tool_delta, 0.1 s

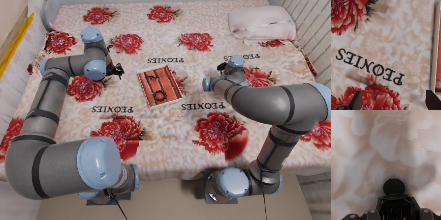R 363 960 691, 0 99 13, 100 -1 5, 41. L -291 731 586, -3 100 9, 92 0 38, 87. Camera 999, -1 87 49, 100 1 0

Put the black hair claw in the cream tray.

R513480447501500492460 L500500500500500500501
